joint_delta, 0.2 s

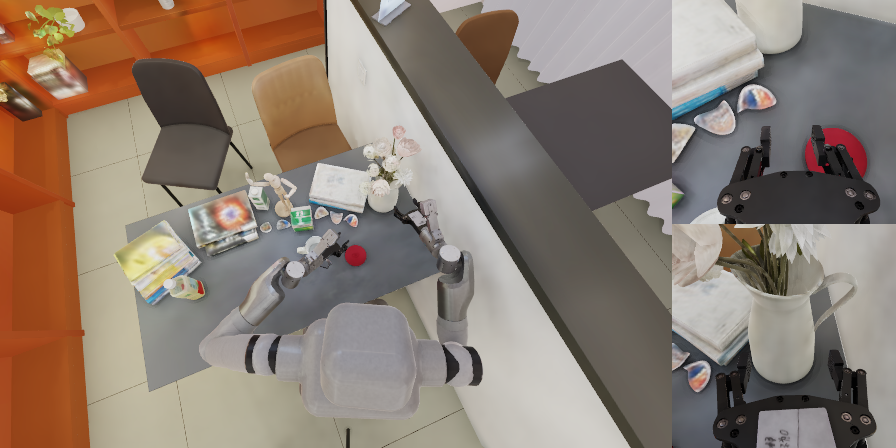R joints 0 21 1 -126 17 54 17, 491 -174 192, 85 39 -36, 42 -91 1, 70. L joints 5 45 26 -133 -39 41 3, 376 55 115, 65 -59 -48, -68 -74 0, 37. Camera 76 60 1124, 34 2 -94, 5 -100 0

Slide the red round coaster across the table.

L494465534505522510534501
